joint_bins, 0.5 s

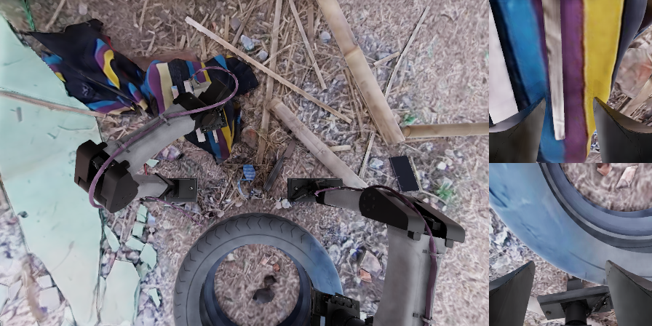R joints 168 88 89 -71 0 2, -297 -237 300, -33 7 -94, 24 97 -1, 73. L joints -39 94 63 -47 -11 -53, 245 110 161, 28 2 -96, 26 -96 5, 49. Camera 53 3 854, 7 -1 -100, 0 -100 1

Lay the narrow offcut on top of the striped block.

128 128 128 128 128 128 213 128 128 128 129 127 127 255
